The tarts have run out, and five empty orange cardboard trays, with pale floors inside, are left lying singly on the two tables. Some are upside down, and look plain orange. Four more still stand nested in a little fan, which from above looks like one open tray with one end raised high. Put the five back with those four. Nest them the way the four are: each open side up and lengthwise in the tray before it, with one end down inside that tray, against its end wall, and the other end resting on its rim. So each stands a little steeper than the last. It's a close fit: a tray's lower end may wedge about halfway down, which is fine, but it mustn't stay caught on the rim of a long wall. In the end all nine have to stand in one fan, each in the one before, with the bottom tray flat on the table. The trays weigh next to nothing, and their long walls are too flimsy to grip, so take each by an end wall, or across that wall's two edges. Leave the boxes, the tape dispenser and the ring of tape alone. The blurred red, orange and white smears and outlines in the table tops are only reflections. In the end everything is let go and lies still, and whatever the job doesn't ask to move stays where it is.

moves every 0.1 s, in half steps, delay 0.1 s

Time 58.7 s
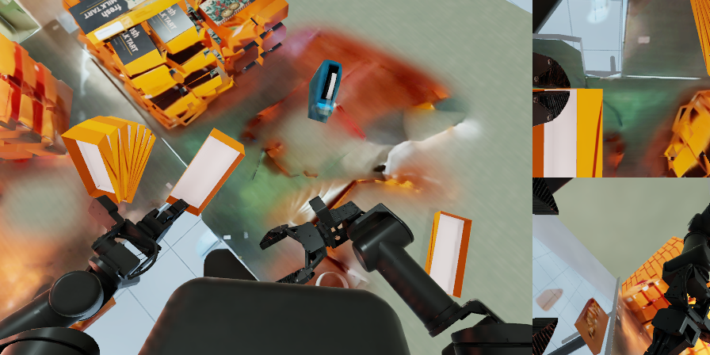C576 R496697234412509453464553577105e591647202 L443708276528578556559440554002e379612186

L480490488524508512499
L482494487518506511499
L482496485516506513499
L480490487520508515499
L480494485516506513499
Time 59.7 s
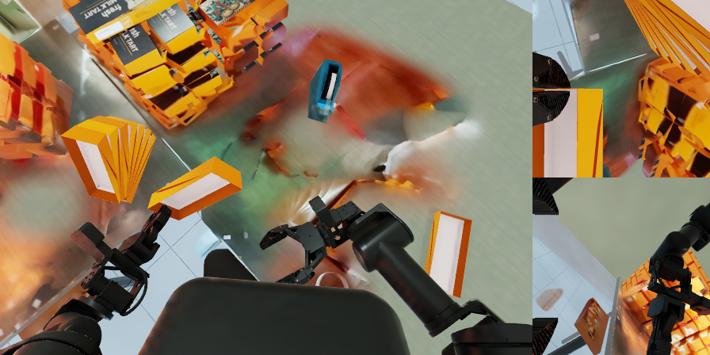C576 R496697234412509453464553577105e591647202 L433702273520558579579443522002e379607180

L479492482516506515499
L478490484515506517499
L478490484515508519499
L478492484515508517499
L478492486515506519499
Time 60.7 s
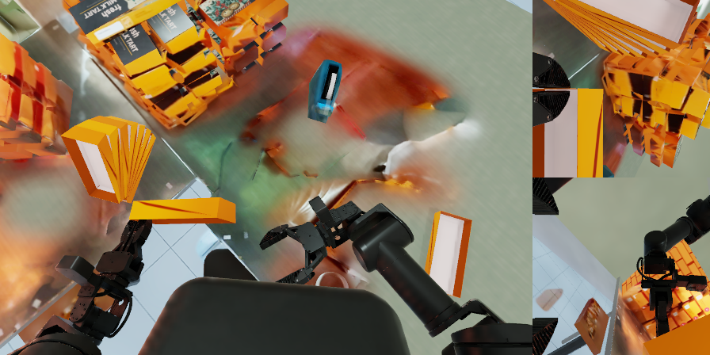C576 R496697234412509453464553577105e591647202 L422695268515539591596471496002e382607174

L477492490513506520499
L477488490516508527499
L481494491511504520499
L483492491511506520499
L481490491513508529499
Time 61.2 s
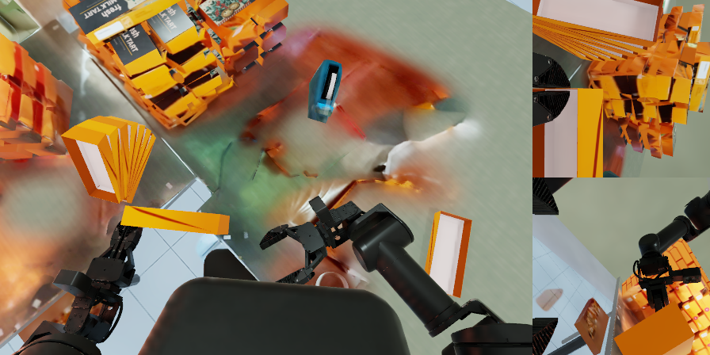C576 R496697234412509453464553577105e591647202 L417692266514531594599491488002e383607171

L475492490514508535499
L477492492512508535499
L479492494510508534499
L480492497510508536499
L482494497510506536499
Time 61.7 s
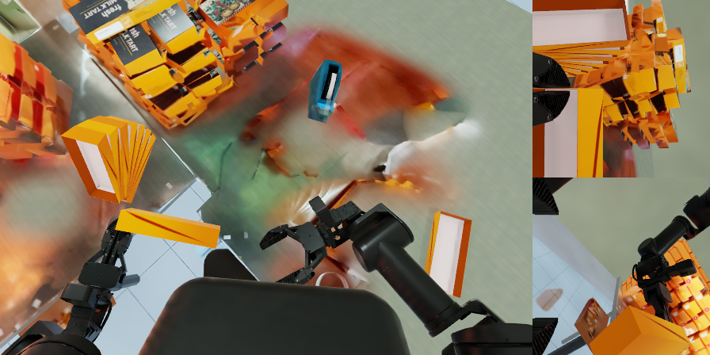C576 R496697234412509453464553577105e591647202 L412690265513524596595524481002e384606170

L482494499508506536499e502490490
L482494501506506537499
L483490505504504537499
L485488508502504537499
L484486510502506537499
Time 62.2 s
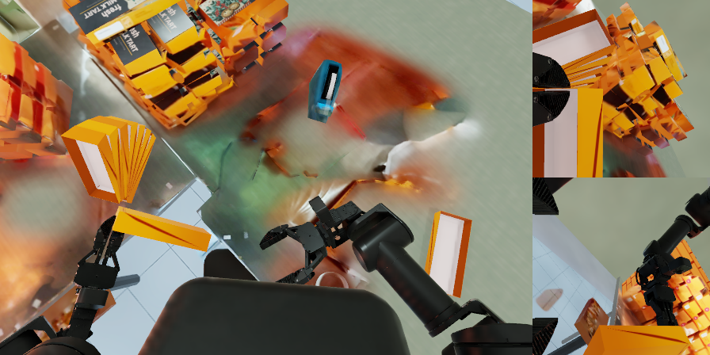C576 R496697234412509453464553577105e591647202 L407689266509523597580556479002e383603169

L482486511500504535499
L482484513501504533499
L488486508500504524499
L488486510498502522499
L486486512498502524499
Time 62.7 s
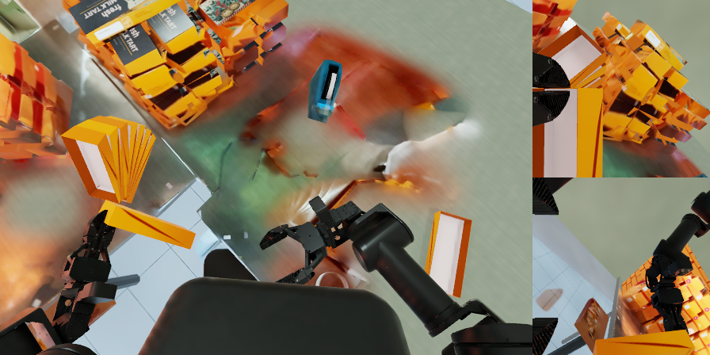C576 R496697234412509453464553577105e591647202 L402686269505526597562575477002e380596169

L487484514498502524499
L481482519495502530499
L474476524494502534499
L469468529494502536499
L468468531494500537499
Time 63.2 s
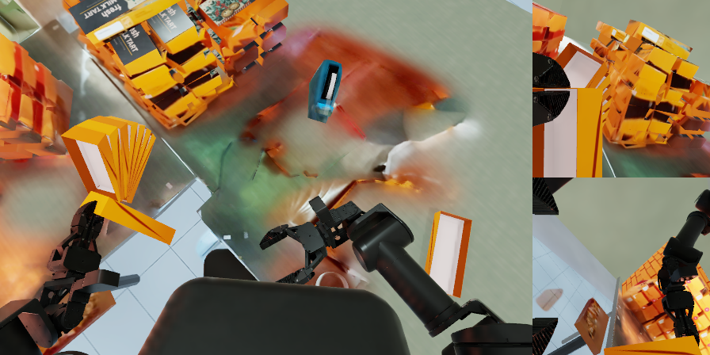C576 R496697234412509453464553577105e591647202 L396681275498530595538588473002e379591169

L465462537494500537499
L467460541492500537499
L463454551494500537499
L467450561496502536499
L468444570496502538499e479492543
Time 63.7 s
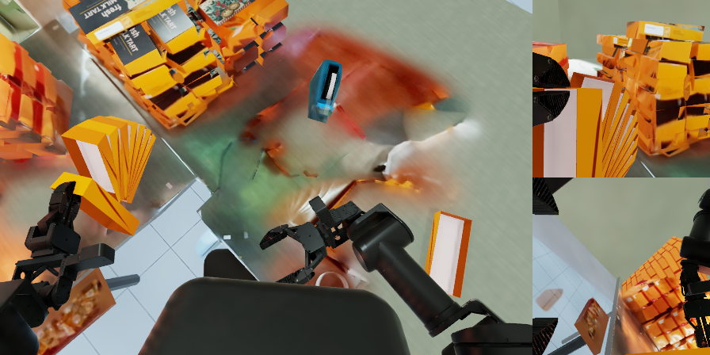C576 R496697234412509453464553577105e591647202 L385671286486534593506594466002e378588171

L467442576498502538499
L486462546500502522499
L500488514
L504502499
hold
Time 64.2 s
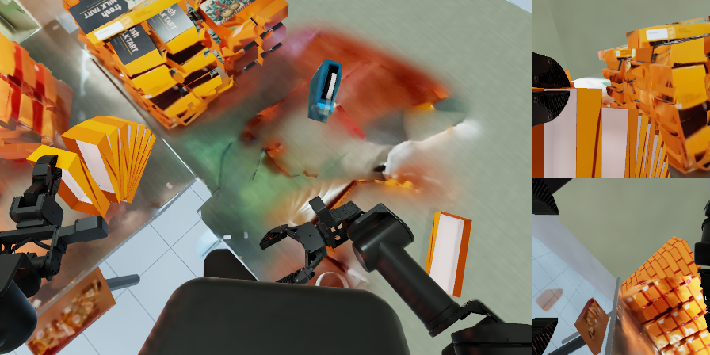C576 R496697234412509453464553577105e592646201 L381664296481532593490593466002e375587178

hold
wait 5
R529498507506506501460
R559498512513512504460
R569500514515514505460
R567500509516514503460
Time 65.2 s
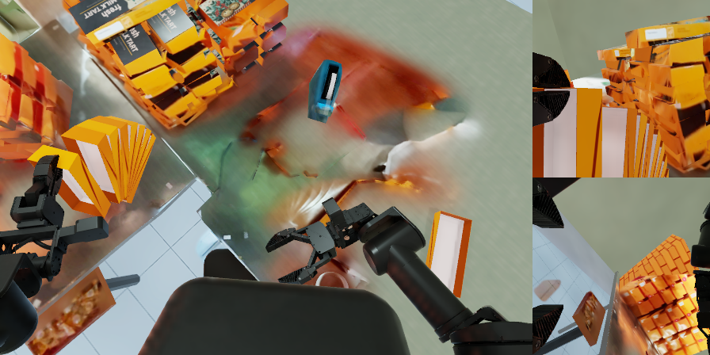C576 R505696236409510459467546583068e596644198 L381664296481532593490593466002e375587178

R572500508518516501469
R564500507516514501479
R562502502516514499490
R569504501521514497500
R559506500515512496500
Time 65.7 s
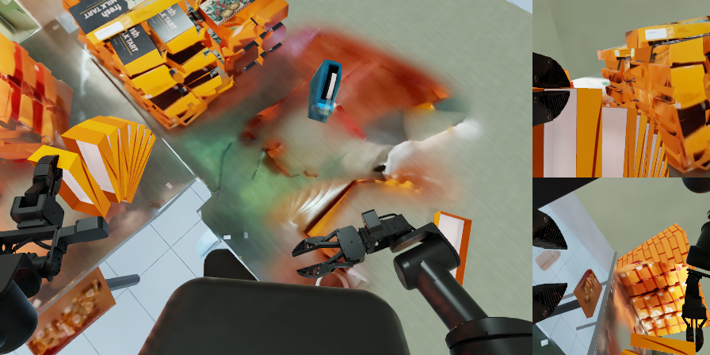C576 R522696238405516473479529593037e603637190 L381664296481532593490593466002e375587178

R557510497515512494500
R566512495522514491500
R554512493515510492500
R553516489516510489500
R561520490523512486500
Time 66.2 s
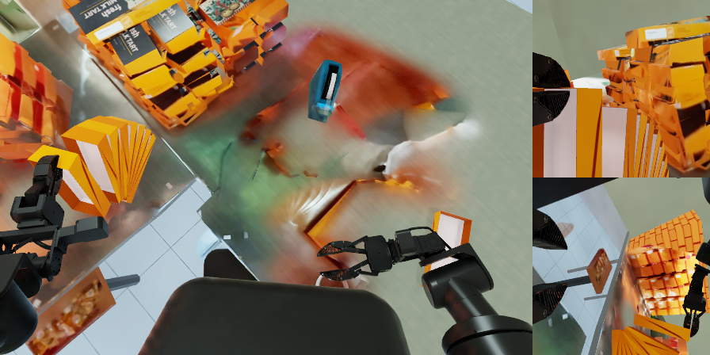C576 R534698237404524485488515598037e607631184 L381664296481532593490593466002e375587178

R549516488512508488500
R547520488513510486500
R557526485519512481500
R543520485511508486500
R543520485509508483500
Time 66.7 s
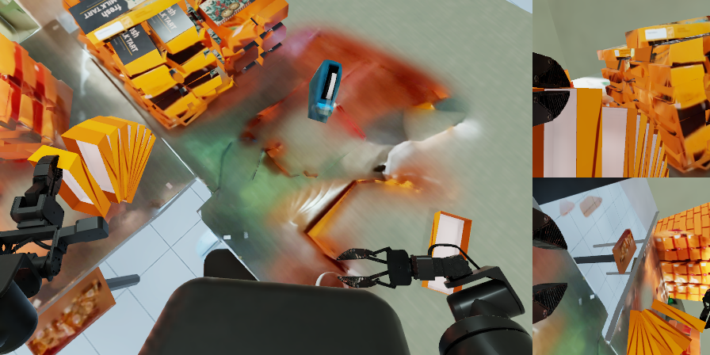C576 R547704234407538497498503600037e609625177 L381664296481532593490593466002e375587178

R553528485516510476500
R541520485511508484500
R543520485507508483500
R555530487510508475500
R543520487507506481500
